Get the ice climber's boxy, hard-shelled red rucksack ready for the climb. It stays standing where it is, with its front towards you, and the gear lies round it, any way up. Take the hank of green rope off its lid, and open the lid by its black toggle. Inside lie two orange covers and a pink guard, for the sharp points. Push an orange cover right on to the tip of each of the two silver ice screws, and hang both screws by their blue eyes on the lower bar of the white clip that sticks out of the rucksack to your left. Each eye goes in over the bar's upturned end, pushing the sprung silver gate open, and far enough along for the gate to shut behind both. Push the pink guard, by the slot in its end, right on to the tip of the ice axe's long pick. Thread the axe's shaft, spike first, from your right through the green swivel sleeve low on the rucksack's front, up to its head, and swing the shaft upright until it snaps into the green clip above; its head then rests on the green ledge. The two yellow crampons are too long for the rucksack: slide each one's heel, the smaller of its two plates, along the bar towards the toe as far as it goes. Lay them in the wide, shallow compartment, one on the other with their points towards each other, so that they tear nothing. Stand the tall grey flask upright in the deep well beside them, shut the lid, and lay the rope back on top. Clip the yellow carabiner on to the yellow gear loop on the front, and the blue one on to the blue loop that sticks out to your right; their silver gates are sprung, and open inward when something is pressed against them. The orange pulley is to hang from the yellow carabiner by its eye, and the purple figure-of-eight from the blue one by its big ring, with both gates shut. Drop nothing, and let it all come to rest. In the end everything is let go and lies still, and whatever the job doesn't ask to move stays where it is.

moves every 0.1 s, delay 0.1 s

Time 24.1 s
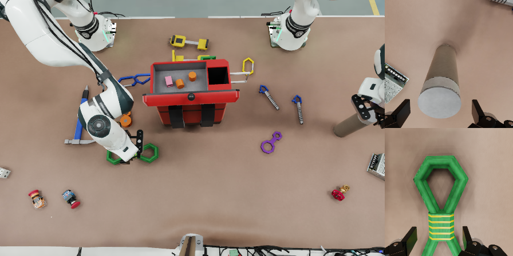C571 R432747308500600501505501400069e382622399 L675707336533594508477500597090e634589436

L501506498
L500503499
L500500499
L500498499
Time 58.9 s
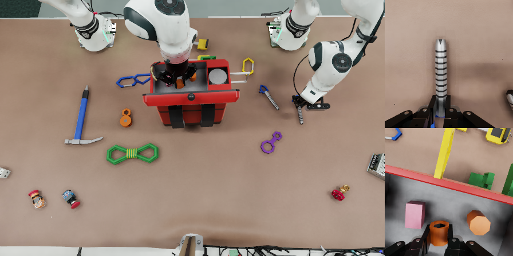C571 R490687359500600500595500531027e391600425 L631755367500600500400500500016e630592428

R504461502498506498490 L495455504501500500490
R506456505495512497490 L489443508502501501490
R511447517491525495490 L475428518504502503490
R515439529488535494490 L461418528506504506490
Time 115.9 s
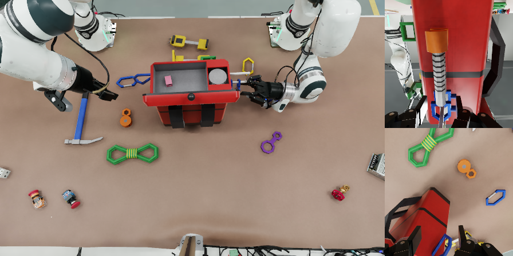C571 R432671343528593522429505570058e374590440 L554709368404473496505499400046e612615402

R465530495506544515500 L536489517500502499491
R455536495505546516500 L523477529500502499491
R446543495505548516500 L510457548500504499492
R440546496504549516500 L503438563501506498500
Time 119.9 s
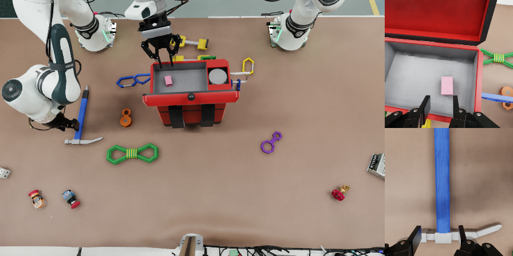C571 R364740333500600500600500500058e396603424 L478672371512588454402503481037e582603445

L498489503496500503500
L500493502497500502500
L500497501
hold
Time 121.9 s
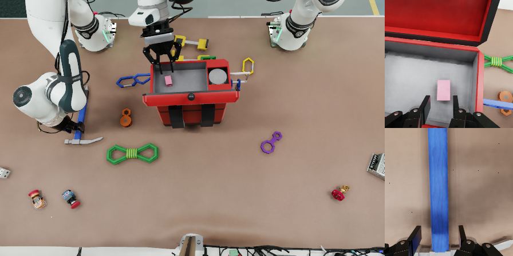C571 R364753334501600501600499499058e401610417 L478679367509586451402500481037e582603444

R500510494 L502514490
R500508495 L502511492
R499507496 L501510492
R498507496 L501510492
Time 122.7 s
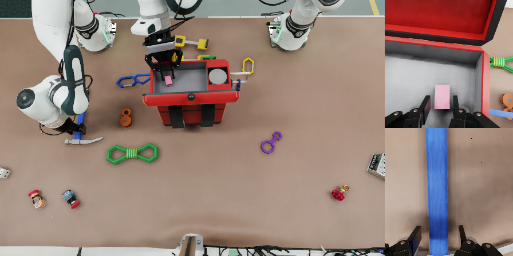C571 R365755333501600501600499499058e403613416 L479684364509586451402500482037e581604443

R498505497 L501505495
R498504497 L501504496
R498503498 L501504496
R499503498 L501504496
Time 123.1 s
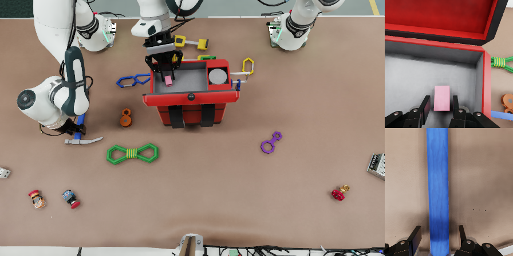C571 R364756333500600501600500500058e403613415 L479685364509586451402500481037e581605443

R499502499 L501503496
L500503497
L500502499
hold
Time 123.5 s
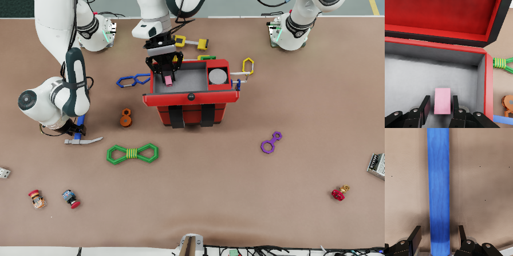C571 R364756333500600501600500500058e404614415 L479686363509586451402500481037e581605443

hold
hold
hold
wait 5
R501499500500500500460 L499501501501500500463
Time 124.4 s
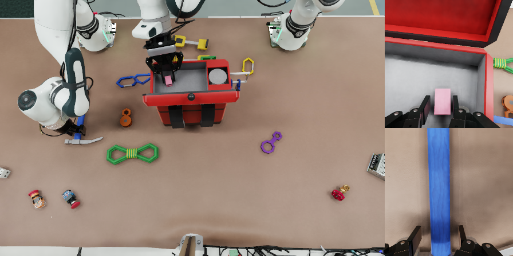C571 R364756333500600500600500499058e403614415 L479686363509586451402500481037e581605443

R501499500500500500460 L499501501501500500463
R501499500500500500460 L499501501501500500464
R501499500500500500460 L500500501501500500477
R501499501500500500471 L500500501501500500477
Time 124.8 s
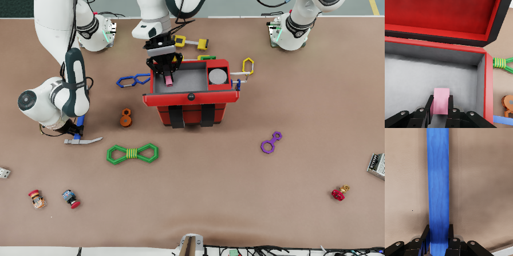C571 R364756333500600500600500499028e403614415 L479686363509586451402500481024e581605443

R501499501500500500471 L500500501501500500477
R501499501500500500471 L500500500
L500500501
L500500501
L500500501
hold
R501487501 L500487500
R501474501 L500475501
R500462501 L500463501
R500454503 L502454501
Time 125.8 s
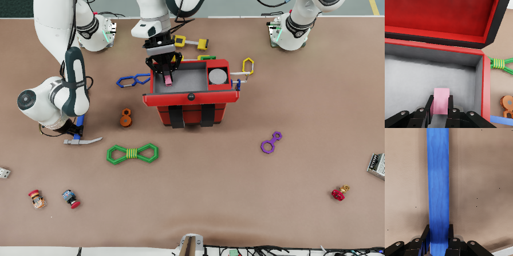C571 R364753331499600499600501501028e403612416 L478683362509586450402499481023e581605443

R500464507 L503463502
R500477510 L504475503
R499489511 L505486503
R497496510502502500490e502497506 L506493503
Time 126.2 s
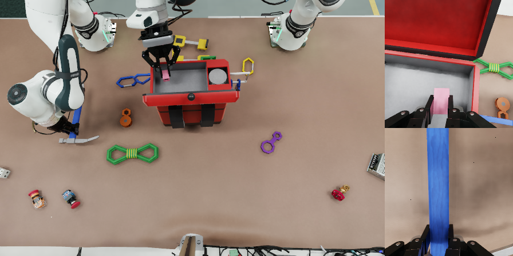C571 R365745330500600498600500501028e402608420 L477675362509586450402499481023e581605443

R496497508502502501490e504499504 L506494503
R497497506 L505494503
R498497504 L504494502
R498498502 L503495502
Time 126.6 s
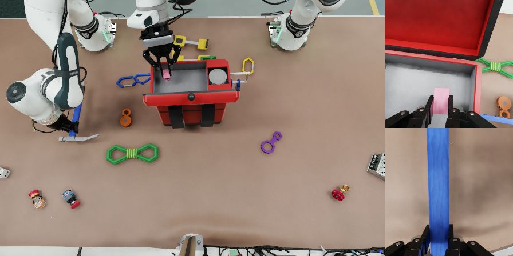C571 R365744332501600499600499499028e402607422 L478674363509587451402500481023e582604443

R498499501 L502498501
R498500500
R498500499 L500502500
L500503500
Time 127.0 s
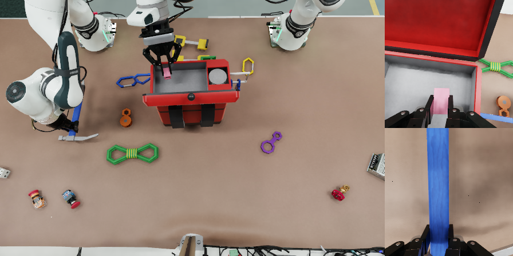C571 R364743333500600500600500499028e402607422 L479673363509587451402500481023e582604443

L500502500
L500502500
L500502500
L500502500
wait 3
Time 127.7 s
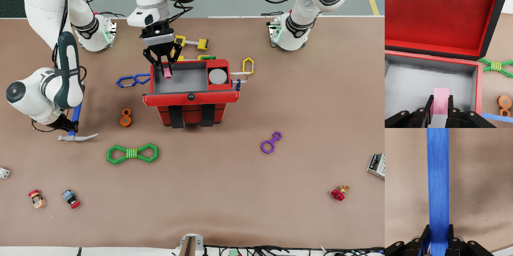C571 R364743333500600500600500499028e403607423 L479673363510587451402500481023e582604443

hold
R510495509502493500490
R521490520504487500490
R541488540508475500490
R558487557511465498490
R568489572513458496490
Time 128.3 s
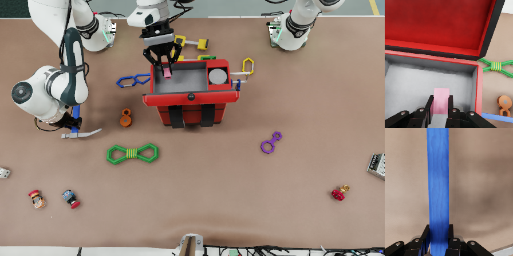C571 R369742338495600506599504514028e404605426 L479673363510587451402500481023e582604443

R569491580514455494490
R565491583514453493490
R560492583515453492490
R556491583516453492490 L501488503499505498490
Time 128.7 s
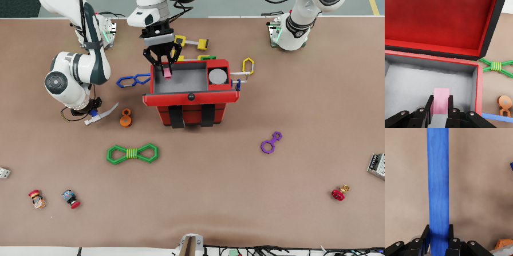C571 R389739361485597520580500560028e401597440 L479673363510587451402500481023e583603443

R554491582516453491490 L502475507499511495490
R550490581517453491490 L504467514498523489490
R549490581517453491490 L508461520496532484490
R546488579518454491490 L513463524494538479490
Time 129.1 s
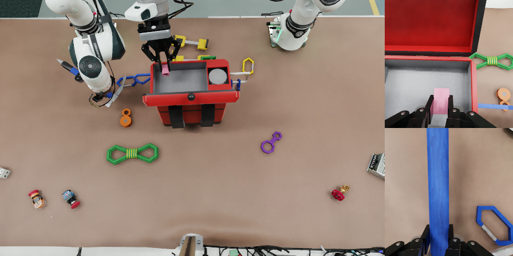C571 R400737380474593525549490587028e392592447 L478669365507587451400505496023e584602444

R544487578519454492490 L518469528493541477490
R541485575519453493490 L520477529492542476490
R537484572518453495490 L521481529492542476490
R534484568517452496490 L520486529491543476490
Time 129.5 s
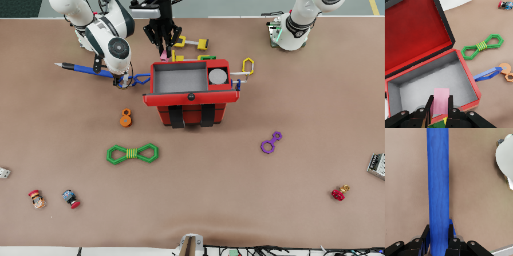C571 R412734404461588527499470595028e380588448 L480660375502584445413529540023e592596448

R531483565517452498490 L519488528490543476490
R528482561517452499490 L519491529490543476490
R525481558516452500490 L520492530489542476490
R524480554516452501490 L520494530489542475490
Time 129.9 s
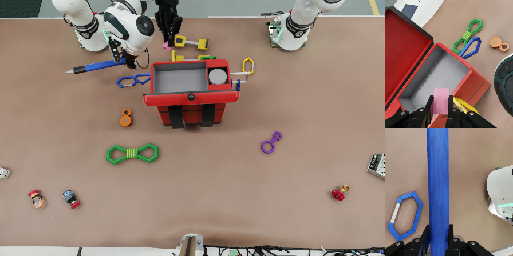C571 R420730422447583519458455579028e379588450 L483658384496580440447549569023e601591452

R523479551516452502490 L520495530488542475490
R524477547516452504490 L520497531488542475490
R524476544515452505490 L520499531488542476490
R525476539514451506490 L521501532487542476490
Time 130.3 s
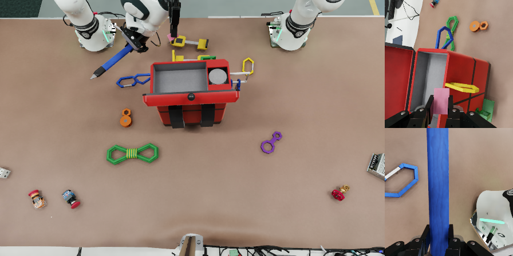C571 R425724436438578503431443544028e382588454 L486659395489576436494563577023e610588456

R526476535513451508490 L522503532486542476490
R528477531511451510490 L522506533485541476490
R529478528510451511490 L522508535485541476490
R533479526508451513490 L520512534485539477490
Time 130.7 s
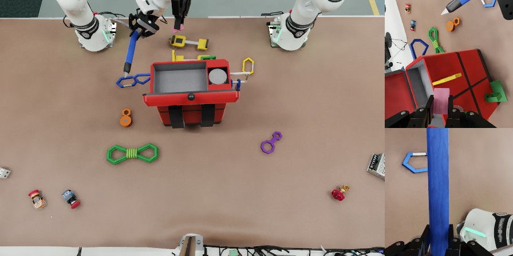C571 R431718445435575483424436506028e384588459 L490662404481573435536567565023e618586459

R534479524507451514490 L519514533485537478490
R538479523506452515490 L514516528487531483490
R540479522505452516490 L510517524489525487490
R543478520503452517490 L506509513492516492490
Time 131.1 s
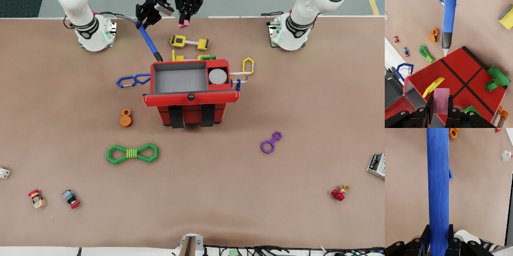C571 R441711451443568454442427464028e389588468 L494670416473571435571561536023e625585462

R545478519501452518490 L504502505494509496490
R548478517499453519490 L502494499495505499490
R550479516498453520490 L501491497496503500490
R553481511495454520490 L501490497496503501490
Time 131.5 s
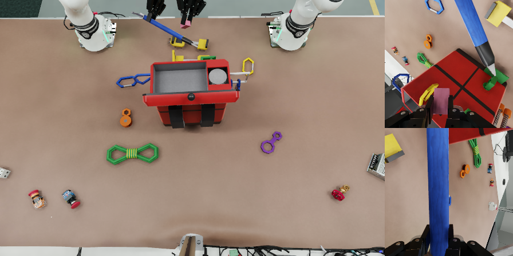C571 R455704454461559429478419446028e392590475 L495672418472571435575558531023e626585462

R554483507494454520490 L501490497496503501490
R555492489491456520490 L501492498497502501490
R556501474490457520490 L502495499
R544516456493467516490e510502492 L502498500
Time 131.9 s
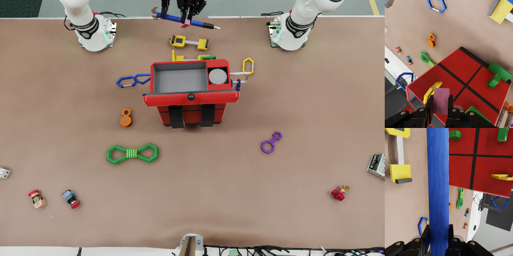C571 R471699452486547413512413452028e394591479 L495670417470569434575560528023e627585462

R529528443496477513490e512502486
R514531444499487510490
R506528452501492507490
R502518476502495506490
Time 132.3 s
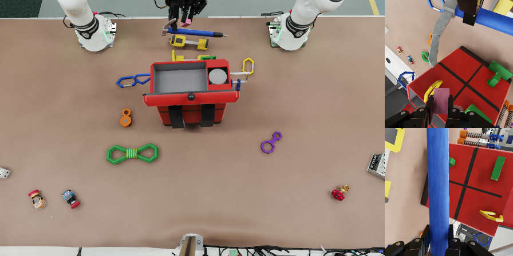C571 R481705431502538408531412464028e398592477 L496670417470568433575560527023e628585463

R501511496503495504490
R501507507503496504490
R501505509503496503490
R500505509503496503490
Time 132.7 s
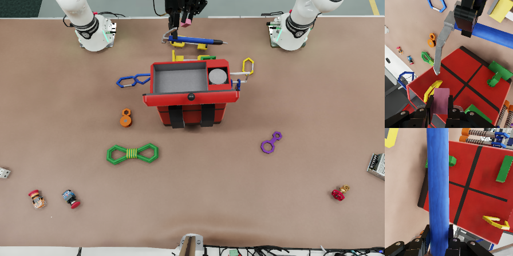C571 R481707428502539408532412464028e399592476 L495670417470568433575560527023e628585463

R500505509503496503490
R499503507502497503490
R499501505
R499500502
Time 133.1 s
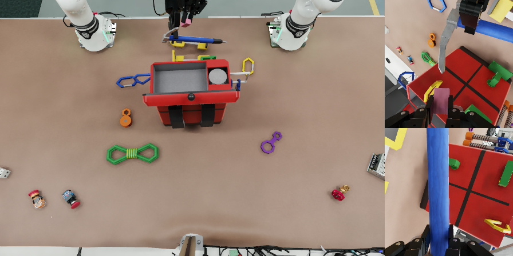C571 R481708430504540408535414464028e399592476 L495670417470568433575560527023e628585463

hold
R498499499
R498499498
R498499499
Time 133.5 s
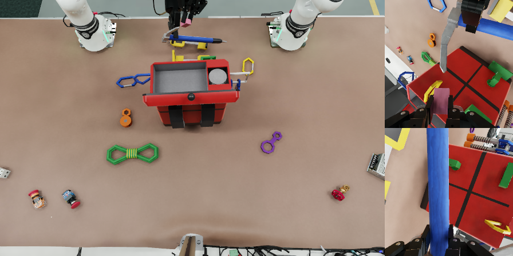C571 R481708430504540409536414464028e399592476 L495670417470568433575560527023e628585463

hold
hold
hold
hold
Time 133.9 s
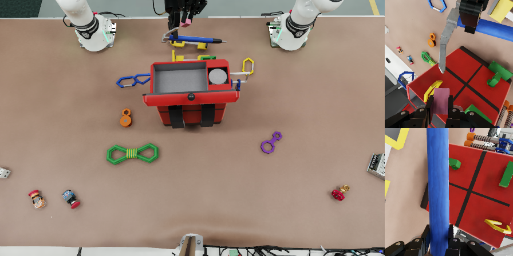C571 R481708430504541409536414463028e399592475 L495670417470568433575560527023e628585462

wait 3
L495504500
L493507501
L493506501
L491506501
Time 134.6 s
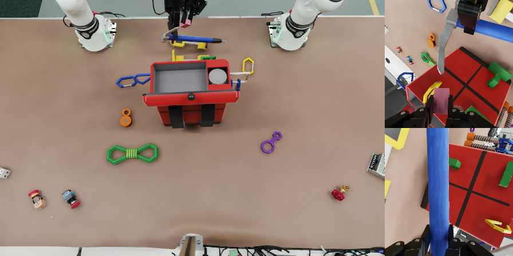C571 R481708430504541409536414463028e398592475 L495672417470568434575560528023e627585462

L491505501
L490504501499500501490
L491504501
L492503501
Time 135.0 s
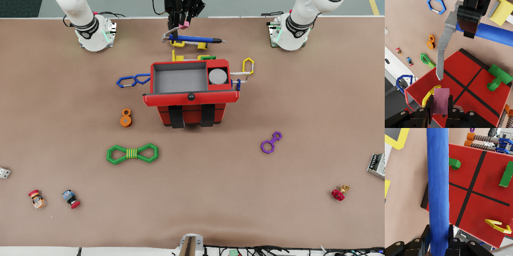C571 R481708430504541409536414463028e398592475 L493674417470568433575560528023e624585462

L493503502
L493502502
L494500501
L495499501
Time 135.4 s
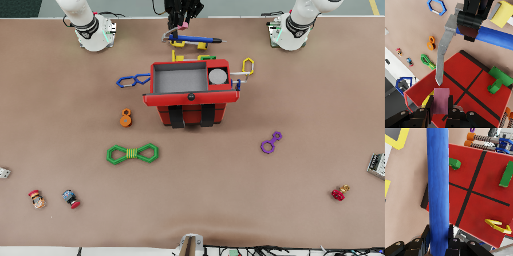C571 R481708430504541409536414463028e398592475 L492675418470568433575560528023e623585462

L496498500
L497498500
L497498500
L497498500
L498498500
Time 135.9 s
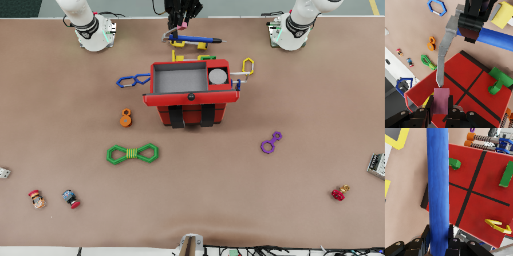C571 R481708430504541409536414463028e398592475 L491675418469568433575561527023e622585462

hold
hold
L501500498
L501500497
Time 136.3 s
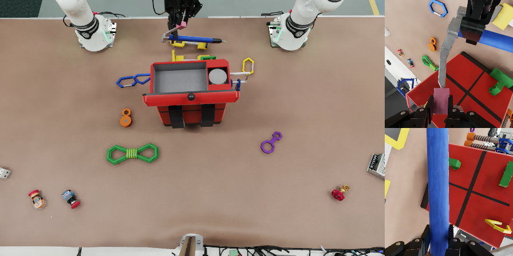C571 R481708430504541409536414463028e398592475 L491675419469568433575561527023e622585462

L501500498
L501499498
hold
L499501500
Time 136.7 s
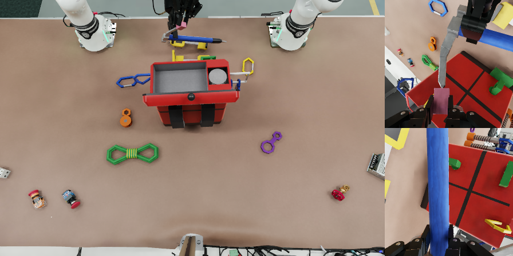C571 R481708430504541409536414463028e398592475 L491675418469568433575561527023e621585461

L498503501
L494507503
L491511504
L489512504
L488512505
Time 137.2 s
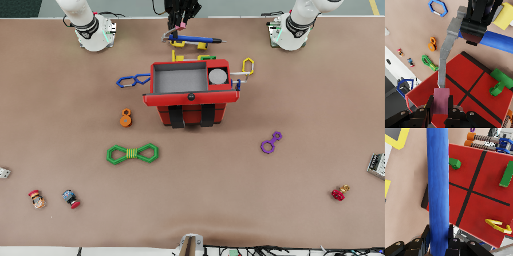C571 R481708430504541409536414463028e398592475 L490676419469567433575561527023e620585461

L489511504
L492508504
L493507504
R502498499 L493507504
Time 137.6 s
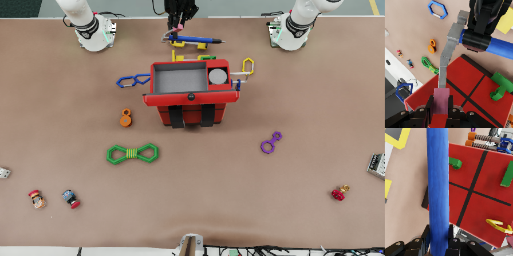C571 R481708430504541409536414463028e399592475 L487679419470567433575561527023e616586461

R502498499 L493507504
R502498499 L493507504
R502498499 L495506504
R501498499 L497504503
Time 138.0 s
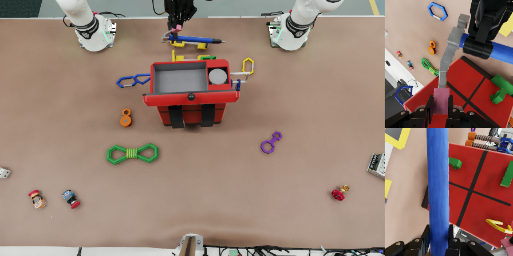C571 R481708430504541409536414463028e399592475 L485681420469568433575561527023e614586460

R501498499 L498503502
R501498499 L498502502
R501498499 L498502502
R501498499 L498502503
R501498499 L498502502
R501498499 L498502502
R501498499 L498502502
R502498500 L498503503
R502499500 L498503503
R502499500 L498503503
R502499500 L498503503
R502499500 L498503503
R502498500 L498502503
R502498500 L498502503500500500516
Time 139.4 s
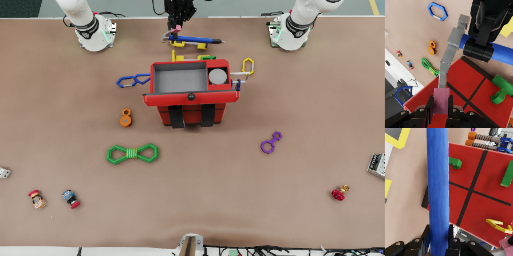C571 R481708430504541409536414463028e399592475 L485681420470567433574561527023e613587460

R502498500 L498502503500500500516
R502498500 L498502503500500500516
L499501501500500500510
R496504500 L502497497
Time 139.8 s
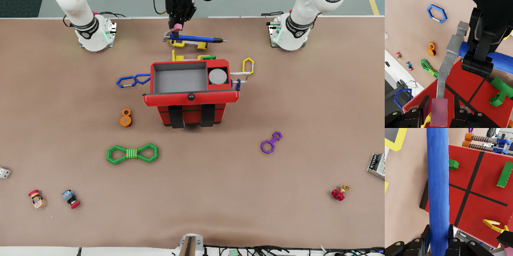C571 R483706430504540409535414463028e399592475 L484683422470568433575560527039e612587460

R494506500 L504493494
R493506499 L505492494
R494506500 L505493495
R496505500 L506495496
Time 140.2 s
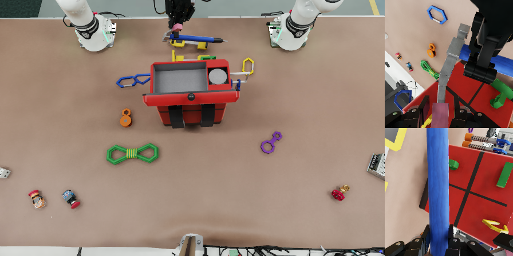C571 R482707430504540409536414464028e399592475 L483682421470568433574561528039e611587460

R498503501 L506495498
R500502501 L506496500
R501502501 L508492506
L511489513
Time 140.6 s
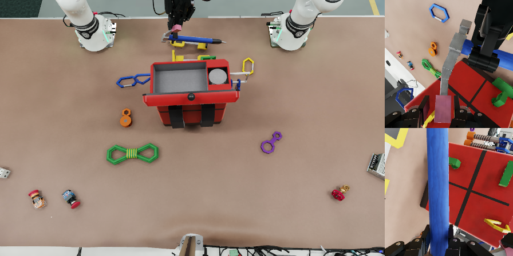C571 R481708430504540409536414463028e399592475 L483681421469567433574562528039e613587460

L513485518
L514483523
R489504491495503496490 L525491522501500497516
R477509482489505493490 L535501520502500497516
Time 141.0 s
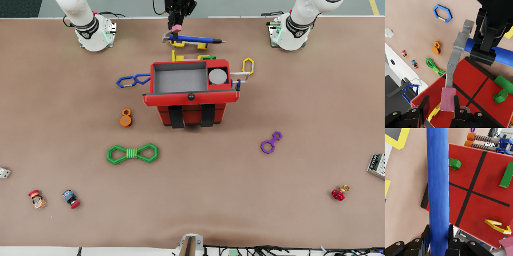C571 R481708430504541409536414463028e399592476 L485676424468565431573563526040e616586462

R456516466481507488490 L549525505498491502516
R441521455475508484490 L560544492494481508500
R432528449475505483490 L565559480489475514500
R430531448477502483490 L564568474486474517500
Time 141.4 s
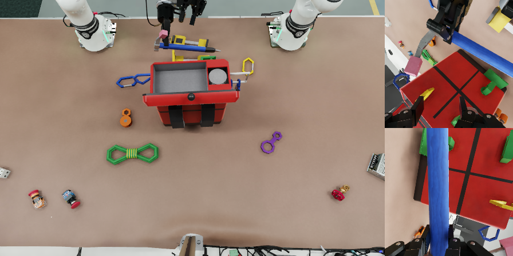C571 R465714418501522403520404478028e405596479 L500683423474559423565570531056e620585463

R436534444483499484490 L561571471484476518500
R442535441488497486490e542530507 L558573469484477518500
R458534435493497489490e543530496 L557573469484479518500
R470534429497498492490 L557573470484480518500
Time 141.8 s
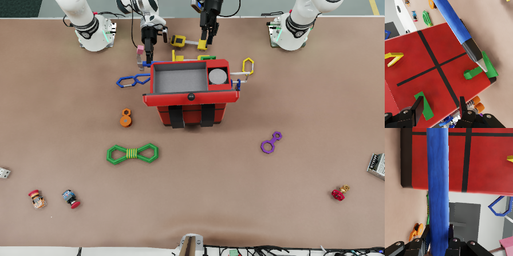C571 R449724404506508400506400492028e415603483 L518699414483541411543585531056e613587463

R484526435499500495490 L561571472483482518500
R493519444500501497490 L564570474482484518500
R500510466 L565564478482486517500
R503504484 L565559482482487517500
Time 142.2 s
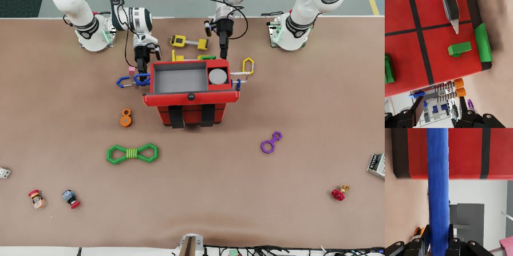C571 R442733383507507401501400493028e425610478 L541719404496519402516597518056e591596459

R503501495 L556547487484490514500
L546537491486492511500
L526524497491495507500
L512514500495496503500
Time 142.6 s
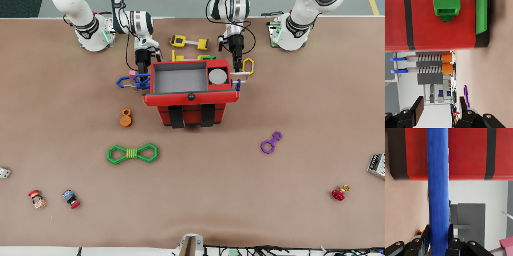C571 R443733382507507400501400493028e427611477 L556729400502506400502600506056e575608456

L504507502498497501500
L502503503499497500500
L504502503
L505502503
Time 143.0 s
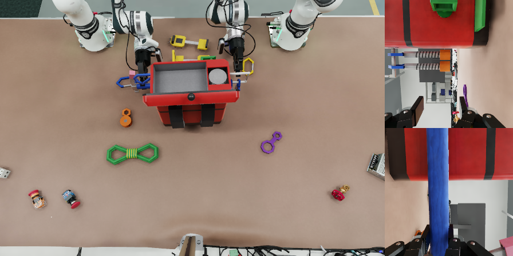C571 R443733382507507400500400493028e427611477 L556731399502503400499600503056e571612456

L506502503499497499500
L506503502
L504503502
L503503501
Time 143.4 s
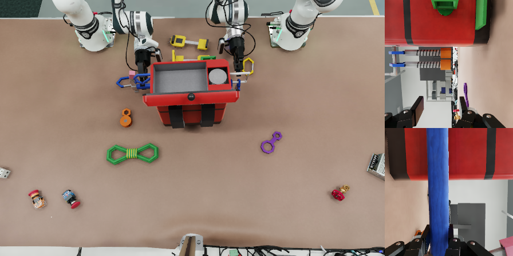C571 R443733382507507400500400493028e427612477 L557731400504503400499600503056e570612456

L502503500
hold
hold
hold
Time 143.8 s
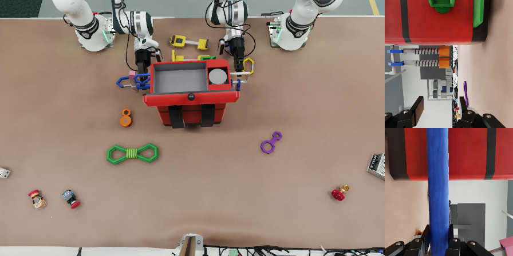C571 R443733382507507400500400493028e427612477 L558732400505502400500600502056e569613456

hold
hold
R505499501498500500490
R510499501498501501490
R515500502
